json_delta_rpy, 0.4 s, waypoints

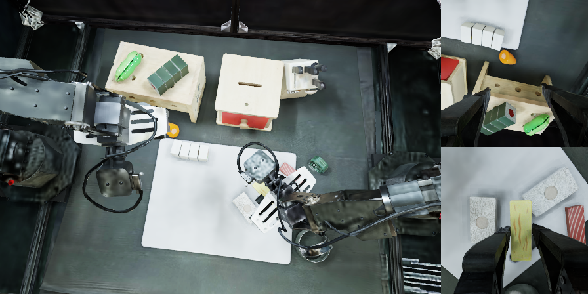R -35 -108 65, 23 22 -95, 73 -69 2, 24. L 54 162 201, 15 -4 -99, -16 99 -6, 61. Camera -104 -3 728, 25 2 -97, 8 -100 0

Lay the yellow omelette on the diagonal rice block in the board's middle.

{"right": {"position": {"x": -28.4, "y": 33.0, "z": 2.7}, "rotation": {"roll": 1.0, "pitch": -0.1, "yaw": -4.7}, "grip": 0.28}, "left": {"position": {"x": 8.2, "y": 6.0, "z": 10.7}, "rotation": {"roll": 2.3, "pitch": -4.2, "yaw": -7.5}}}
